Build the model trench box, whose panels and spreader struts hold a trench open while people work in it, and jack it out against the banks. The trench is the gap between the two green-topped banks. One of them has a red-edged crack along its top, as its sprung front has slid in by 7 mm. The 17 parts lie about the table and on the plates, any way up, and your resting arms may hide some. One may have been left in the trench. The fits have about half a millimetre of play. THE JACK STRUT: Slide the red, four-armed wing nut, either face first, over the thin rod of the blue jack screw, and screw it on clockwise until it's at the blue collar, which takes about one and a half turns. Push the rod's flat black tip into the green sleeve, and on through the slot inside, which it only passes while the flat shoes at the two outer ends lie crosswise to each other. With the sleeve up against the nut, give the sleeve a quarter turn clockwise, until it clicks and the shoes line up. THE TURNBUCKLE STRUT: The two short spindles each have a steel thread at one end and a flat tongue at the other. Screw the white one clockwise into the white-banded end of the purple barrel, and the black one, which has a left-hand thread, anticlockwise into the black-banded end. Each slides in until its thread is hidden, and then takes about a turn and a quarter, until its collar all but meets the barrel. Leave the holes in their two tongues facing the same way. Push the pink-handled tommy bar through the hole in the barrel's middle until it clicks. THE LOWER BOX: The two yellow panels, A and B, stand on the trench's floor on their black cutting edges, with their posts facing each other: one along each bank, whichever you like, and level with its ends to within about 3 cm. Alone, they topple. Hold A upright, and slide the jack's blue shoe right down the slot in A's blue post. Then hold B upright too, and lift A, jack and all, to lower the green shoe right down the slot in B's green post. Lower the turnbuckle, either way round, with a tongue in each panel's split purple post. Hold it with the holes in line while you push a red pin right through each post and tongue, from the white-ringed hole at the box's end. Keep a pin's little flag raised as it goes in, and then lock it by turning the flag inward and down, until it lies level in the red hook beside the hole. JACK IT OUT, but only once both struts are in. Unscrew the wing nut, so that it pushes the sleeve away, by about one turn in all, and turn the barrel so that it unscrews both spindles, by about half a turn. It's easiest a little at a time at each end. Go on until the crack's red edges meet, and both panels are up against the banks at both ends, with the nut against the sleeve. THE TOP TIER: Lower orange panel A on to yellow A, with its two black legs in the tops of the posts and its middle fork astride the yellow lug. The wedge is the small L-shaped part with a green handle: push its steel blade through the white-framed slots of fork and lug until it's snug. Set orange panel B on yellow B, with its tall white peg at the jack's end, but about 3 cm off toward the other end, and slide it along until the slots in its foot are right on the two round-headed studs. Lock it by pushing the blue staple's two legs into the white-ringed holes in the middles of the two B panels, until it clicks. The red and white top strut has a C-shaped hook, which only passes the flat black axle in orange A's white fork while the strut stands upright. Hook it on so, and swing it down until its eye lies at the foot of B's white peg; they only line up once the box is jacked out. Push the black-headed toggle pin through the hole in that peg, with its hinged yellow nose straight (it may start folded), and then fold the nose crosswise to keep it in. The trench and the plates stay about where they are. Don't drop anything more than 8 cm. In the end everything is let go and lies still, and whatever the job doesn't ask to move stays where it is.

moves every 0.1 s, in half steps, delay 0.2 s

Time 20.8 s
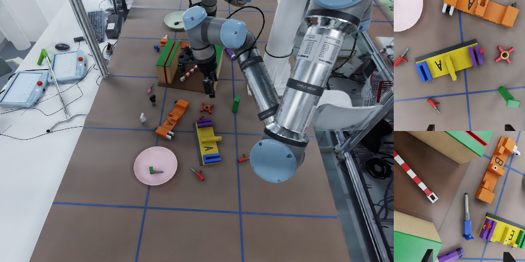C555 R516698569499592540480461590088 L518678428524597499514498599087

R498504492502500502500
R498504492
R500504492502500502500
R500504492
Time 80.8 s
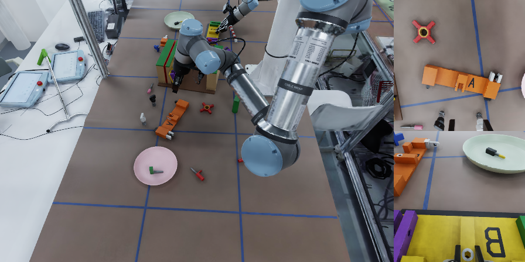C555 R535752648430571511515500599021 L477697450476597506478500402039

R500454502 L502500502478588505500
R500450502 L502500502480580505500
R500454502 L502500502482570503500
R500454496500500498490 L502500502484568503500
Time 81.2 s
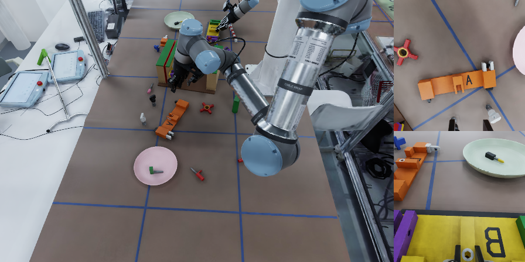C555 R535748648430571511515500599021 L477697450476597505440489421039

R498456490500500494490 L502500502484566503500
R497458484500500490490 L502500502484564503500
R495458480497502488490 L500500502484564503500
R493458478497502486490 L500500502484564505500
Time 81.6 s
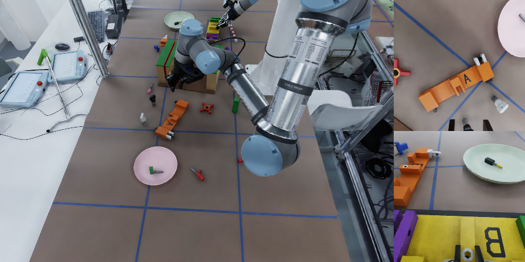C555 R535743647431571511515500599021 L477697450476597505422484439039

R495466482497500488490 L500500502488550503500
R493468480497500488490 L500500502488546503500
R493468478499500488490 L500500502490542502500
R493466474497500488490 L500500500490542502500
